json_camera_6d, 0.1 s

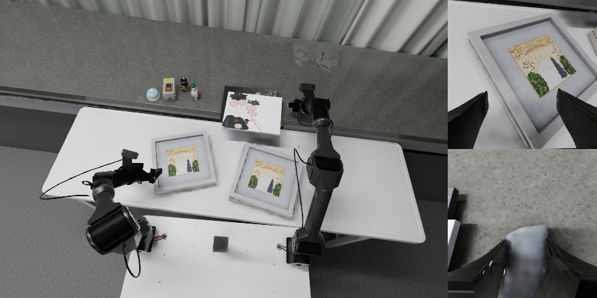R 352 -199 1101, 5 -21 98, 99 10 -2, 39. L -293 78 958, 40 -16 90, 91 21 -36, 85. Camera 1001, 2 -46 -89
{"right": {"position": [0.352, -0.199, 1.101], "rotation": [0.093, -0.973, -0.211, 0.995, 0.100, -0.025], "gripper": 0.039}, "left": {"position": [-0.293, 0.078, 0.958], "rotation": [0.130, -0.964, -0.231, 0.909, 0.209, -0.361], "gripper": 0.085}}

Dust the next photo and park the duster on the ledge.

{"right": {"position": [0.360, -0.210, 1.090], "rotation": [0.102, -0.958, -0.267, 0.993, 0.115, -0.034], "gripper": 0.070}, "left": {"position": [-0.293, 0.078, 0.958], "rotation": [0.131, -0.964, -0.231, 0.909, 0.209, -0.360], "gripper": 0.085}}
